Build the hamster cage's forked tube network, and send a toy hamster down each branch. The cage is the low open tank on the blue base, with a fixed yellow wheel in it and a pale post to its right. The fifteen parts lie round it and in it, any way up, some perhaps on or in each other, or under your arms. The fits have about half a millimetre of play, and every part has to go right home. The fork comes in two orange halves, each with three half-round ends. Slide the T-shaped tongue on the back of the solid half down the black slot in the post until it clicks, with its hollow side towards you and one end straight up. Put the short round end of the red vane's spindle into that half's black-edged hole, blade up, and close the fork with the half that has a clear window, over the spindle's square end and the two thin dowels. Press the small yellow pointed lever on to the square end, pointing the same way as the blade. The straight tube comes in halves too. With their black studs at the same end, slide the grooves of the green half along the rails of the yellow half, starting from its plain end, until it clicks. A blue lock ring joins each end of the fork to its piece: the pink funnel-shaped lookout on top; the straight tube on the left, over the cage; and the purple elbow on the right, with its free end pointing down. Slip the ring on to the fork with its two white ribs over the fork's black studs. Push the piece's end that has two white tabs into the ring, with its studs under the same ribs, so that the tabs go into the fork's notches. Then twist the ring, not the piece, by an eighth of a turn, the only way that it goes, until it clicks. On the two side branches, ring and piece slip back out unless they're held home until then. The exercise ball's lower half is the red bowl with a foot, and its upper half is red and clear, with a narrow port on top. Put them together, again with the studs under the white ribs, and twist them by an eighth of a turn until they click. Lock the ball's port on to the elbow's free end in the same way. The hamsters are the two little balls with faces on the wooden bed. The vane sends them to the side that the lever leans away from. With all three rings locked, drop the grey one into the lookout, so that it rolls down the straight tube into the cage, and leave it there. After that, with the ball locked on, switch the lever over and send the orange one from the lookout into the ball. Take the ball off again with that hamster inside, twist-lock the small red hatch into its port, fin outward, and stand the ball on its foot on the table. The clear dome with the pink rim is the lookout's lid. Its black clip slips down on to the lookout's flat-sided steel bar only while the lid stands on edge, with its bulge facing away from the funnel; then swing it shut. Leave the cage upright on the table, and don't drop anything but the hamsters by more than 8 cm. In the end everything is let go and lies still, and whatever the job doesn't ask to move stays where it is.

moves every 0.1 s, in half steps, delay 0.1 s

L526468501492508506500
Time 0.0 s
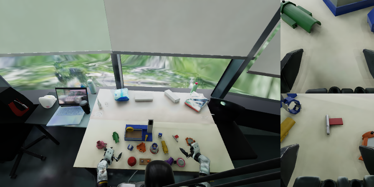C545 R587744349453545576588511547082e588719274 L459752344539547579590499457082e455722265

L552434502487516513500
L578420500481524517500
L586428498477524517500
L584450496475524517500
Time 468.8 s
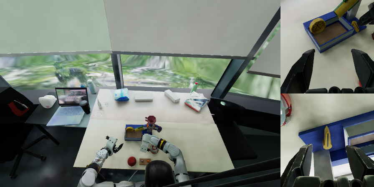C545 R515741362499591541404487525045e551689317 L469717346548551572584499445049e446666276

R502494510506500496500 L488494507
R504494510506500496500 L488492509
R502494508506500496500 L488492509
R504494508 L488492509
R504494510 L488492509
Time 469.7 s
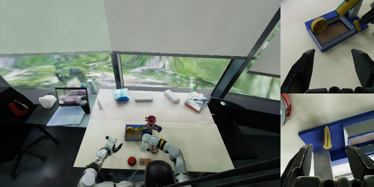C545 R515741362499591542404487526045e551689317 L468717346547551572584500446049e446666276

R504494510 L496496502
R504494510 L496498502
R504494510 L496498502
R504494508 L496498502
R504494508 L496498502
R504494508 L496498502
R504494510 L496498502
R504494510 L496498502
R504496508 L496498502
R502496506
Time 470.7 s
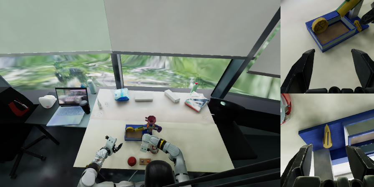C545 R515740363499591542404487525045e551689317 L467717346546551573584501446049e446666276

R502496506
R502496506
R502496506
R500508508502496498476
R500520510502494498476
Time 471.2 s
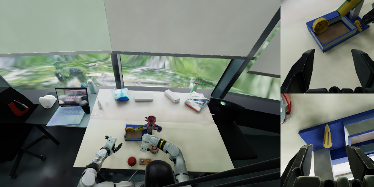C545 R515741363500591542404488525039e551689317 L467717346546551573584501446049e446666276

R499530512502494498488
R501534512502494496500
R502526510
R507520512
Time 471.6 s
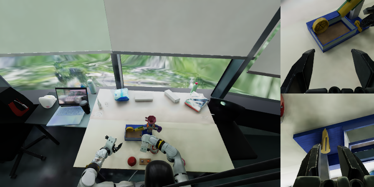C545 R514745364498590543403488522022e548691317 L467717346546551573584501447049e446666276

R506520510
R504520508
R506520508
R506518510
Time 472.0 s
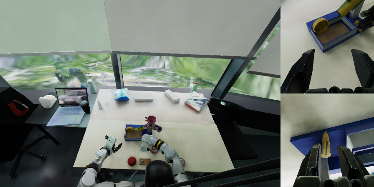C545 R514748366498590543403488521022e545693316 L467717346546551573584501447049e446666276

R506520510
R508516508
R510510506
R508504504
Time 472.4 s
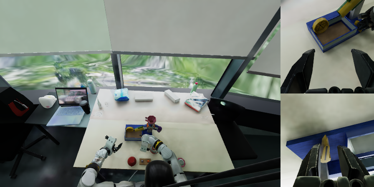C545 R514750367498590543403487521022e542694315 L467717346546551573584501447049e446666276

R504504500
R504504500
R504504500
R504504502
R506504502
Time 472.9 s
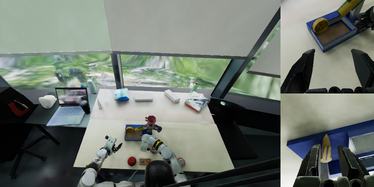C545 R514750367498590543403487521022e542694315 L467717346546551573584501447049e446666276

R506504502
R506504502
R506502502
R506502502
R506504500
R506504502
R508502502
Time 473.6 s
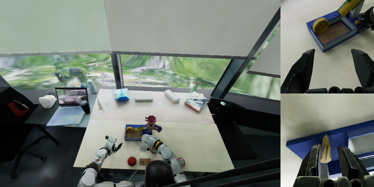C545 R514750367498590543403487521022e542694315 L467717346546551573585501447049e446666276

R508504502
R506504500
R506504502
R504504500
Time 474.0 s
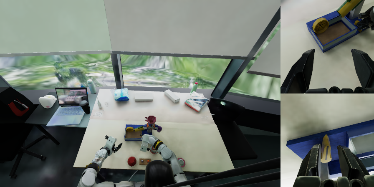C545 R514750367498590543403487521022e542694315 L467717346546551573585501447049e446666276

R506504500
R506504500
R506504502
R508504502
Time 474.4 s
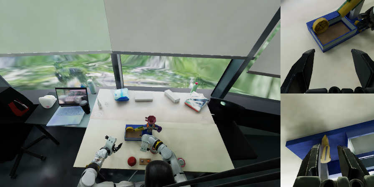C545 R514750367497590543403487521022e542694315 L467717346546551573585501447049e446666276

R508504502
R506504500
R508504502
R508504502
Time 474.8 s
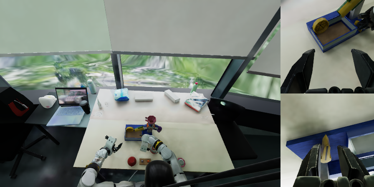C545 R514750367498590543403487521022e542694315 L467717346546551573585501447049e446666276

R514506505
R512506503
R510506504
R504506500500500498478
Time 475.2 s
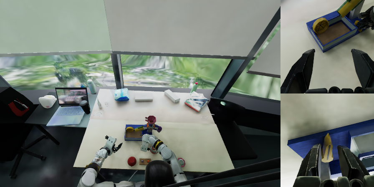C545 R515750367498590543403487521022e542694315 L467717346546551573585501447049e446666276

R506506500500500496478
R506504500500500496491
R506504500500500496491
R506506500500498498491
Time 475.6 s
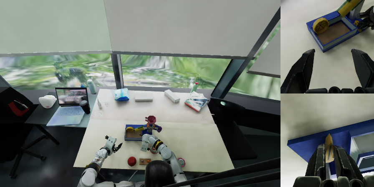C545 R515750368498590543403487522010e542694315 L467717346546551573585501447049e446666276

R506506500
R504506500
R506504500
R506506500
